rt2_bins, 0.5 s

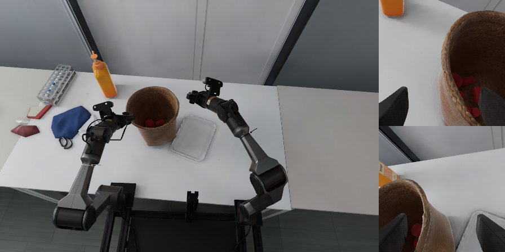R 405 -32 339, 67 46 -58, 21 -87 -45, 69. L 300 296 281, 74 3 -68, 24 -94 22, 69. Camera -168 -26 1073, 50 2 -87, 9 -100 2

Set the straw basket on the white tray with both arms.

0 141 165 103 111 145 142 80 149 127 124 122 149 133 79
